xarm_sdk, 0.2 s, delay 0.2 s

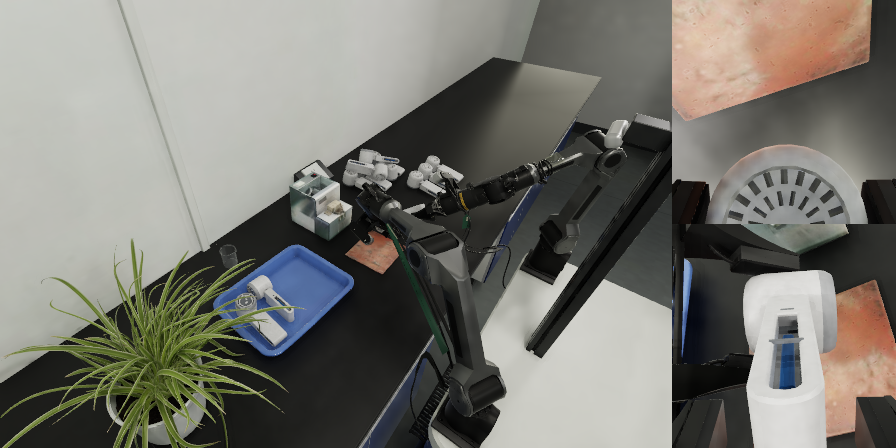R 333 -68 174, 76 23 -60, -4 -91 -40, 39. L 429 -35 111, 12 -56 -82, 95 -17 25, 55. Camera 0 741 842, 48 -60 -64, -78 -62 0
right.set_servo_cartesian([332.5, -67.5, 174.3, -146.2, -43.5, -27.5])
right.set_gripper_position(342)
left.set_servo_cartesian([429.0, -34.7, 111.0, 162.8, 30.6, 70.8])
left.set_gripper_position(481)

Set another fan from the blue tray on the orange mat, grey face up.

right.set_servo_cartesian([343.1, -67.6, 178.0, -144.0, -43.6, -30.1])
right.set_gripper_position(0)
left.set_servo_cartesian([429.2, -34.7, 111.1, 162.8, 30.6, 70.8])
left.set_gripper_position(122)
